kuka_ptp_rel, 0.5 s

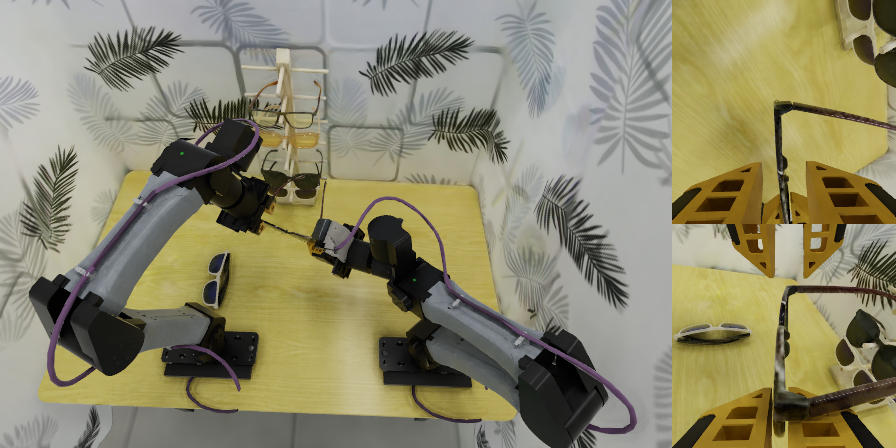R joints 41 45 17 11 -24 -24, 176 12 184, 39 88 -27, 91 -32 28, 5. L joints -25 68 72 -75 7 -90, 206 111 222, 23 -24 -94, 86 -40 32, 21. Camera -195 -49 871, 52 2 -86, 4 -100 0

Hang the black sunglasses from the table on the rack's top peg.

R: PTP_REL {A1 -2.89, A2 1.58, A3 6.13, A4 -5.38, A5 -6.83, A6 -0.09}
R: GRIP(0.0)
L: PTP_REL {A1 11.53, A2 -4.88, A3 -4.29, A4 1.62, A5 -4.29, A6 2.04}
L: GRIP(7.7)
